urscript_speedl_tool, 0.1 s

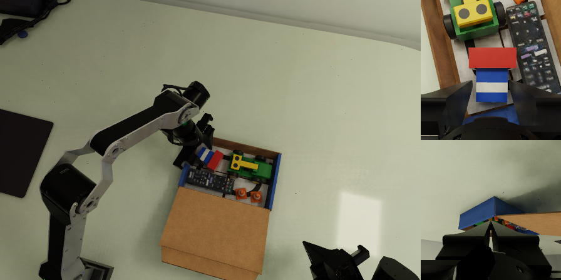R 212 654 -11, -36 71 61, -87 0 -50, 0. L -22 736 230, 34 92 -20, -49 -1 -87, 49. Camera 771, -1 94 35, 100 1 0

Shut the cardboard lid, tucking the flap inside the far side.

speedl(in_tool([0.000, 0.000, 0.000, 0.00, 0.00, 0.00]), a=5) # right
rq_move(255) # right
speedl(in_tool([0.003, 0.012, -0.111, 0.00, 0.00, 0.00]), a=5) # left
rq_move(113) # left
